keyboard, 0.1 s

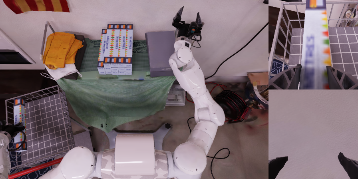R 272 644 671, 25 -16 95, 94 29 -20, 88. L -685 1010 190, -16 79 59, 96 0 27, 37. Camera 1024, 0 93 38, 100 0 0

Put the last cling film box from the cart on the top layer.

L> d14 r18 w4 i1 e2 x37
